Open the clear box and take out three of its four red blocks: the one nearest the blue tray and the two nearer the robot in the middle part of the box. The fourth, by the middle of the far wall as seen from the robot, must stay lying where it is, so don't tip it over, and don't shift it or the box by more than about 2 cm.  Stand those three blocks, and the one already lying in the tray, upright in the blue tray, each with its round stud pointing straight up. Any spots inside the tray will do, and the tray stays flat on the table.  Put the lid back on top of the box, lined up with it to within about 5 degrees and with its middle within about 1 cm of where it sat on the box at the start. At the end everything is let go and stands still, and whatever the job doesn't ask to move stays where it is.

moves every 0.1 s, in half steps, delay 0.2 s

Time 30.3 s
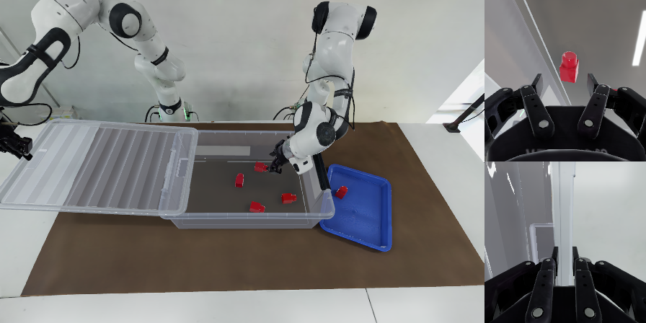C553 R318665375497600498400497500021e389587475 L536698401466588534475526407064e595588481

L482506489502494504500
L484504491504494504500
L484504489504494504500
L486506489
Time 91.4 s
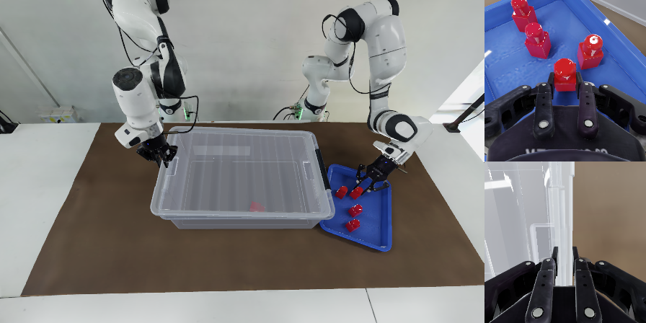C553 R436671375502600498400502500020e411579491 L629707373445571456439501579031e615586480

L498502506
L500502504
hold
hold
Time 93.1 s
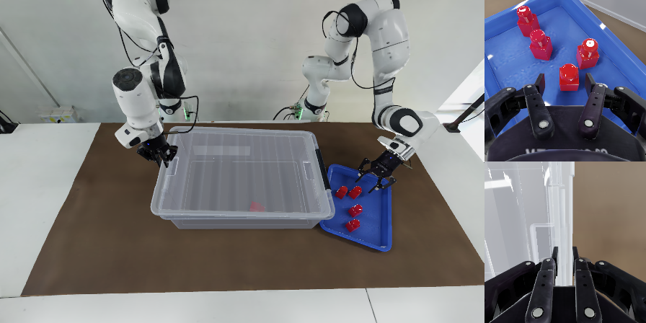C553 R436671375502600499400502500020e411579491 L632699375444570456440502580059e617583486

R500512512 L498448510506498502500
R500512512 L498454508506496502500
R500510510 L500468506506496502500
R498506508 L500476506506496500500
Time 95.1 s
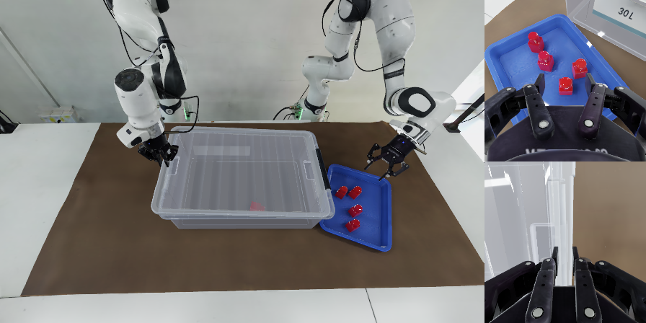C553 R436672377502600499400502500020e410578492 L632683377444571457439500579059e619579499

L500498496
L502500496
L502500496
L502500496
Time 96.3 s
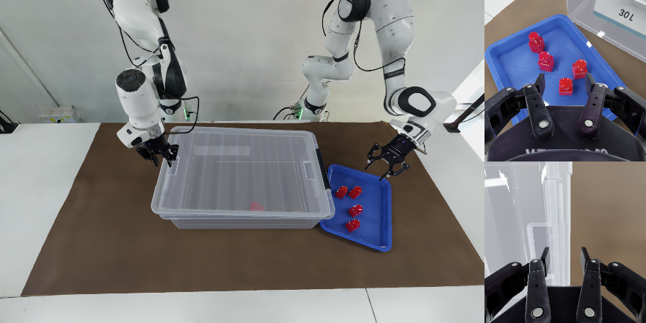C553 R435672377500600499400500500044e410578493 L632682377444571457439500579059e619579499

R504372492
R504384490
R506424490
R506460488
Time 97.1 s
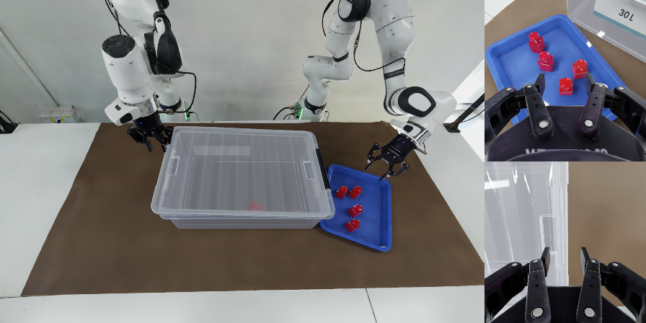C553 R435652378500600498400500500044e410577496 L632682377444571457439500579059e619579499

R507490486
R507494486
R506498490
R506502494
R504502498
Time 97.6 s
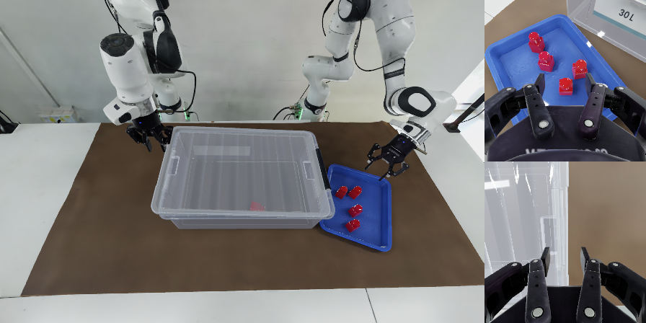C553 R435651376500600498400500501044e410578495 L632682377444571457439500579059e619579499

R504500502
R504498504
R504498506
R502498506
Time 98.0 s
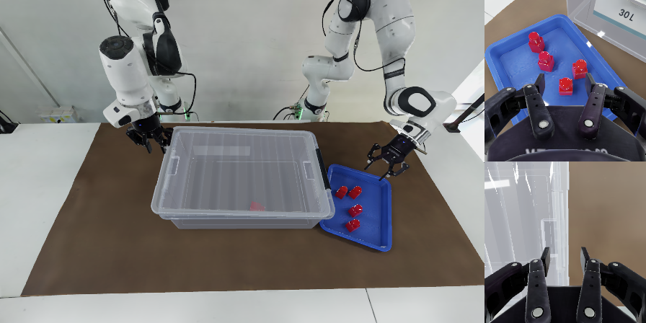C553 R435652375500600499400500501044e410578494 L632682377444571457439500579059e619579499

R500498506
R500498504
R500498504
R500498504
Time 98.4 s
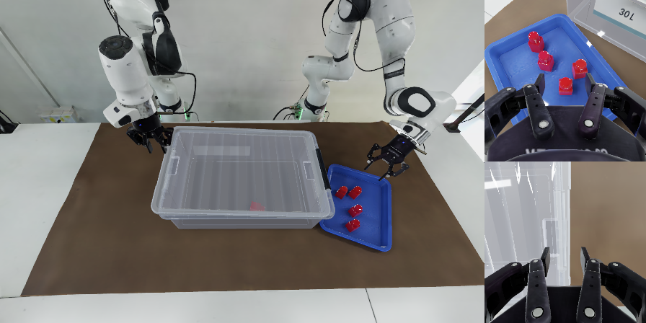C553 R435652375501600499400501500044e410578494 L632683377444571457439500579059e619579499

R500498504
R500498504
R498498504
R498500504
R498502504
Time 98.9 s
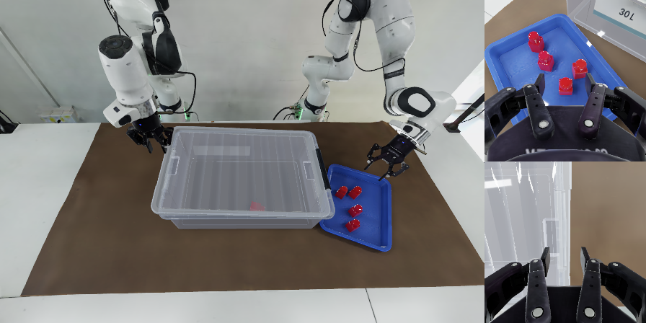C553 R436651376501600499400501500044e410578494 L632683377444571457439500579059e619579499

R500502504
R500504504
hold
hold
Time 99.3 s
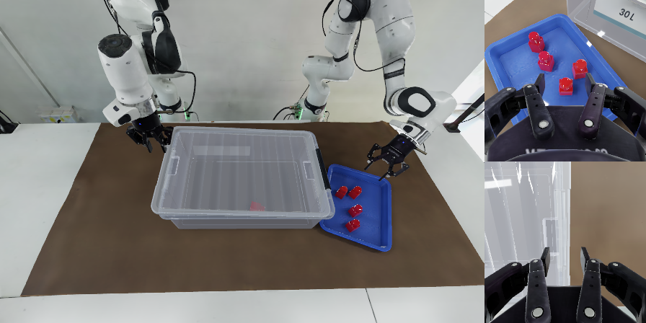C553 R435651376501600499400501500044e410578494 L632682377444571457439500579059e619579499

hold
hold
hold
hold
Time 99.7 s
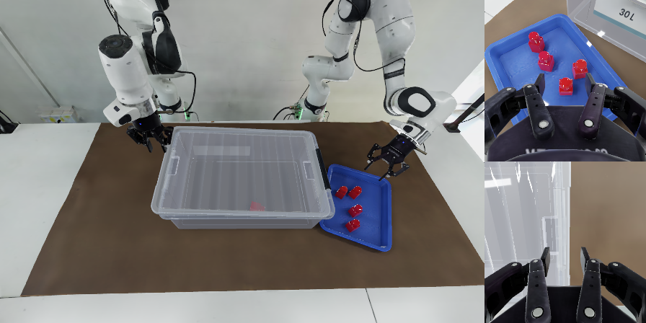C553 R435651377501600499400501500044e410578495 L632682377444571457439500579059e619579499

hold
hold
hold
hold
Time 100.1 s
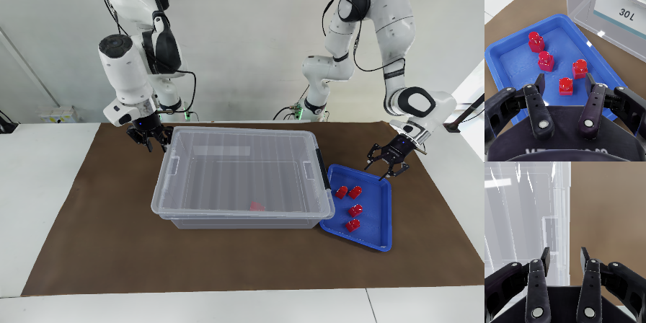C553 R435651377501600499400501500044e410578495 L632682377444571457439500579059e619579499

hold
hold
hold
hold
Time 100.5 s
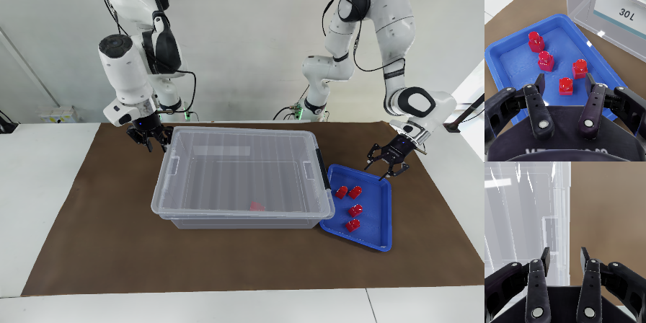C553 R435651377501600499400501500044e410578495 L632682377444571457439500579059e619579498

hold
hold
hold
hold
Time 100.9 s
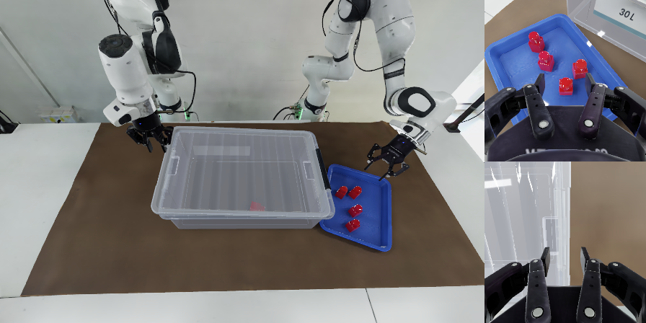C553 R435651376501600499400501500044e410578495 L632682377444571457439500579059e619579498

done
